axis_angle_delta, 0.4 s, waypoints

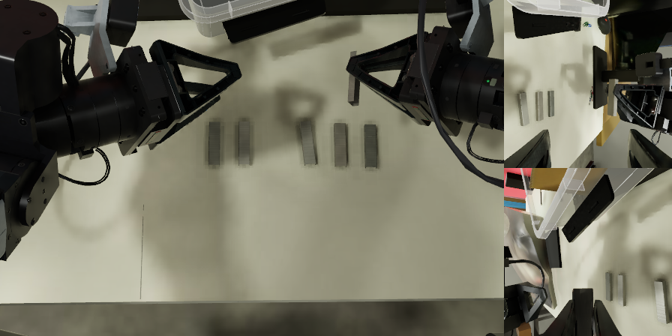R 290 -98 142, 41 77 -49, -1 -53 -85, 13. L 266 43 153, 40 -85 -35, -1 -38 92, 52. Camera 10 17 713, 30 -1 -95, 1 -100 2

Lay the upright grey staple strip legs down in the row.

right position: -1.0 4.3 4.2; rotation: 0.99 0.09 0.13 24.3; gripper: 0.7
left position: -1.7 -0.8 3.5; rotation: -0.99 0.08 -0.15 21.8; gripper: 5.2
